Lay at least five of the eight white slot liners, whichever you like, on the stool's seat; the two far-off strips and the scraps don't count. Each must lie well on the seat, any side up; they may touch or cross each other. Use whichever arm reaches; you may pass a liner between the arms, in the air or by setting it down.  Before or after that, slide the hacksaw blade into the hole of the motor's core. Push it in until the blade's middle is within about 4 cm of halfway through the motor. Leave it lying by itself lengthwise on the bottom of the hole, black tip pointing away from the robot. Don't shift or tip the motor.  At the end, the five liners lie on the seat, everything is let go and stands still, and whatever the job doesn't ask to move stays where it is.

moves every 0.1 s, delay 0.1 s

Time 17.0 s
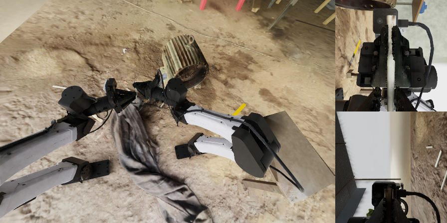C564 R475604328408503540502600497006 L480604316592500540499400501017

R502502500
R502502500
R506506497499499498495 L498502498
R509511495498498497495 L496503496499502501500
R521518497496499492495 L490505494498501501500
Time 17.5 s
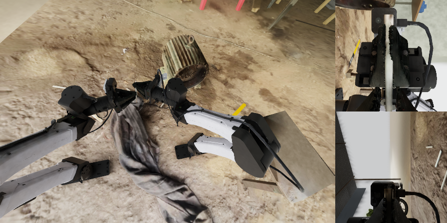C564 R475604329409504540503600496006 L481603316592499539499400500017

R533524500495501488495 L485507492497501502500
R547528508494505483495 L478514494495497504500
R554533513493507478495 L476524494491495506500
R561534518491510475495 L477537498487492509526
R564527519490511475495 L478548502483490511526
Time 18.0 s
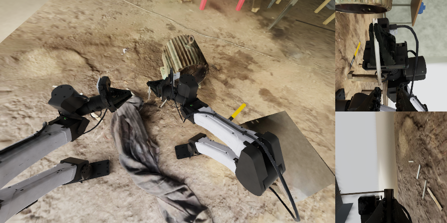C564 R495610338418522553519598489006 L474602316590501543502400499030

R568519513490511476495 L480555506481488514514
R571518506489510477495 L481558509480486516500
R572517497488510478495 L480556510480484518500
R572515490487510479495 L479552510481484519500
R571510483487509480495 L477546509483484520500
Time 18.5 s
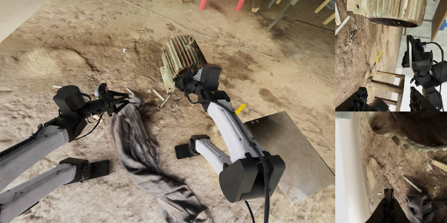C564 R527612347445548568541587471006 L469617319583523551516403518043

R570506479487509481495 L477544507483485520500
R569503475487509482495 L475545504483486521500
R568505471486510483495 L474545501482487521500
R567504466485510484495 L472545498482488522500
R566502462485510484495 L471544495481488522500
